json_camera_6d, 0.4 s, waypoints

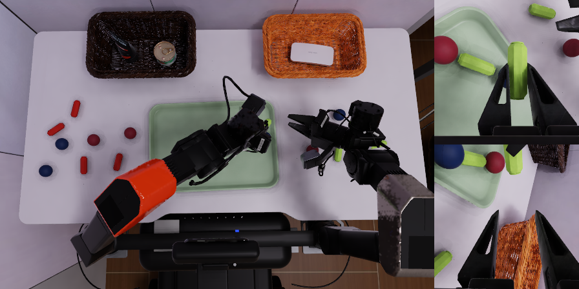R 200 -63 779, -81 -35 46, -24 -51 -82, 35. L 124 -46 791, 62 -28 74, 74 52 -43, 17. Camera 874, 0 -15 -99
{"right": {"position": [0.200, -0.063, 0.779], "rotation": [-0.528, 0.782, -0.332, -0.242, -0.513, -0.823], "gripper": 0.035}, "left": {"position": [0.124, -0.046, 0.791], "rotation": [0.262, -0.810, -0.525, 0.743, 0.516, -0.426], "gripper": 0.017}}

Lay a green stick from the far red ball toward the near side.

{"right": {"position": [0.236, -0.047, 0.778], "rotation": [-0.790, 0.253, -0.559, 0.157, -0.797, -0.583], "gripper": 0.036}, "left": {"position": [0.074, -0.059, 0.814], "rotation": [0.255, -0.717, -0.649, 0.886, 0.442, -0.141], "gripper": 0.000}}
